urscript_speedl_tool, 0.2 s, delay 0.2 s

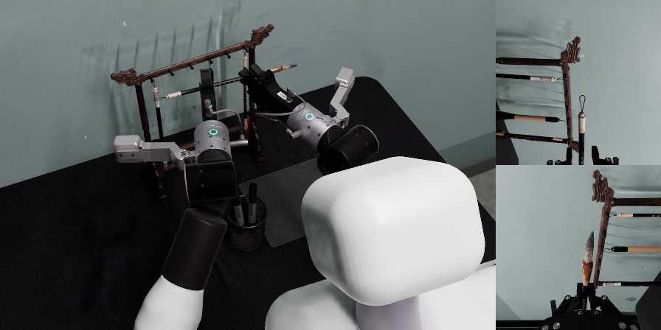R -7 796 885, -67 0 74, 0 100 0, 7. L -78 794 857, -10 15 98, -5 -99 14, 30. Camera 1179, 0 76 64, 100 1 0

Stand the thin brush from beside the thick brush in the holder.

speedl(in_tool([-0.003, 0.007, -0.009, -0.05, -0.04, -0.17]), a=5) # right
rq_move(255) # right
speedl(in_tool([0.035, -0.016, -0.141, -0.09, -0.08, 0.17]), a=5) # left
rq_move(141) # left
